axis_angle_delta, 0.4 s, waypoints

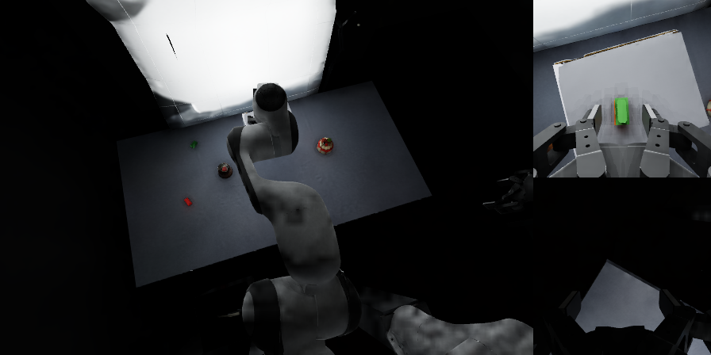R 338 -556 261, 14 9 -99, -53 85 0, 85. L 804 24 208, 33 -8 -94, -26 -96 -1, 45. Camera 356 166 1009, 30 -9 -95, -29 -96 0

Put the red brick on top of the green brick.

right position: 0.0 0.0 0.0; rotation: 0.30 0.16 0.94 0.1; gripper: 8.5
left position: -1.5 4.0 4.0; rotation: -0.02 0.03 1.00 3.7; gripper: 4.5
